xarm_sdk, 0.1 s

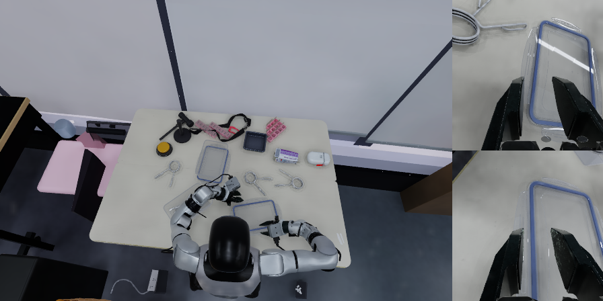R 161 -138 46, 1 82 -58, 92 22 32, 27. L 288 -37 74, 9 -78 -62, -88 -35 31, 28. Camera -98 10 1175, 49 3 -87, 6 -100 1
right.set_servo_cartesian([160.9, -137.5, 45.9, 150.9, -48.6, 125.9])
right.set_gripper_position(284)
left.set_servo_cartesian([288.5, -36.7, 73.7, 153.5, -46.2, -48.4])
left.set_gripper_position(294)

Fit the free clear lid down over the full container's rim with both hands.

right.set_servo_cartesian([159.5, -139.0, 44.6, 151.8, -48.5, 125.1])
right.set_gripper_position(293)
left.set_servo_cartesian([291.9, -56.2, 64.2, 153.4, -47.0, -50.2])
left.set_gripper_position(298)
